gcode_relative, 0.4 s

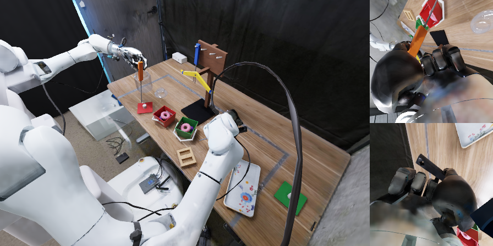R 577 -295 166, 38 -35 -86, -76 -64 -8, 22, tips -21 -145 242, -21 -180 244, -5 -142 145, 21 -138 143, 37 -147 131. L 441 250 300, -24 -86 -45, 96 -13 -26, 23, tips -41 150 229, -42 185 228, -20 154 132, 0 155 130, 15 166 116. Camera 142 -497 750, 40 50 -76, 77 -64 -1

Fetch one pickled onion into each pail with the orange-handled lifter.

T1 G91 G1 X25.4 Y45.5 Z74.4 A-12.4 B-15.2 C19.7 S0.0
T2 G91 G1 X0.0 Y0.0 Z0.0 A0.0 B0.0 C0.0 S0.0
